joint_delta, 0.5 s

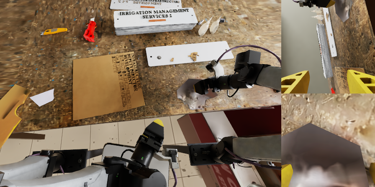R joints -16 92 43 -26 -25 -30, 299 -324 24, 33 34 -88, 34 -91 -23, 94. L joints -96 100 38 30 -62 63, 107 -65 119, 84 -49 -24, -20 14 -97, 46. Camera 52 3 564, 37 -4 -93, -5 -100 2

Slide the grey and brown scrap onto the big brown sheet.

R456506491488488362500 L500500500500500500499
